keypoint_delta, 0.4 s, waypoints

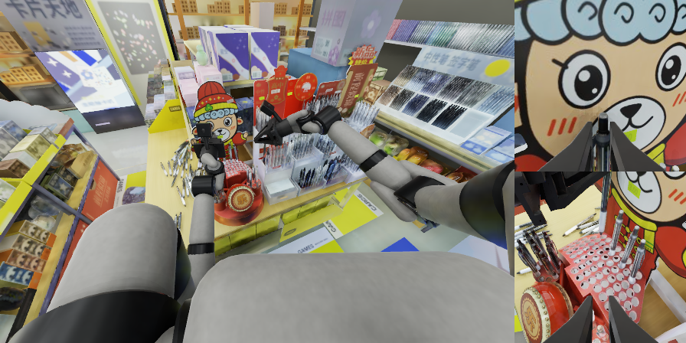R 6 345 515, -84 53 10, 13 1 99, 10. L -165 348 539, -8 -5 100, 100 -1 8, 12. Base. Camera 676, 1 71 71, 100 -2 0

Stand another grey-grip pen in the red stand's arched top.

R500500500500500496501500505 L500510501489501499512501501 B500500500
